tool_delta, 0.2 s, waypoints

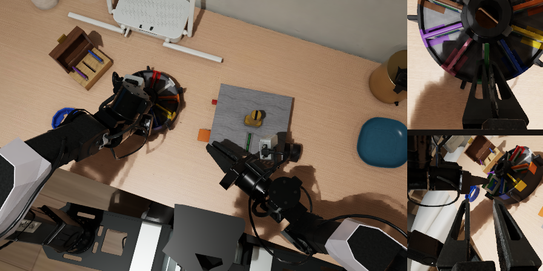R 23 747 143, -73 10 68, 49 77 41, 22. L -158 841 244, 12 88 46, 97 0 -25, 3. Camera 929, 0 98 22, 100 0 0

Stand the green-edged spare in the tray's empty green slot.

R500500500500500500501 L500500500500500500497
